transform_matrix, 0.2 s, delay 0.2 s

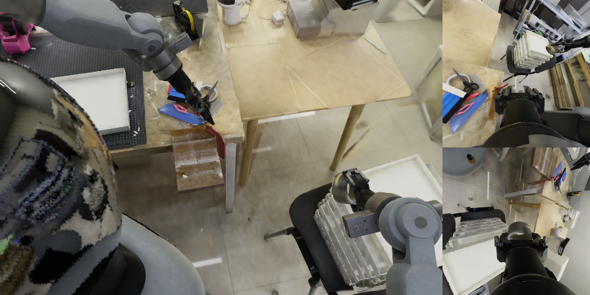R 494 -260 137, 52 32 -79, 51 63 59, 82. L 494 154 152, 6 -60 -79, -65 -62 43, 41. Camera 9 -168 950, 45 26 -86, 51 -86 0
right matrix: -0.684 0.508 0.523 0.494 0.711 0.625 0.322 -0.260 -0.163 0.592 -0.789 0.137; gripper: 0.082
left matrix: 0.754 -0.655 0.057 0.494 -0.496 -0.624 -0.604 0.154 0.431 0.427 -0.795 0.152; gripper: 0.041

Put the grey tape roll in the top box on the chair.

right matrix: -0.681 0.522 0.513 0.500 0.674 0.722 0.160 -0.321 -0.287 0.454 -0.843 0.124; gripper: 0.042
left matrix: 0.819 -0.567 0.089 0.498 -0.460 -0.741 -0.489 0.179 0.344 0.359 -0.868 0.141; gripper: 0.040
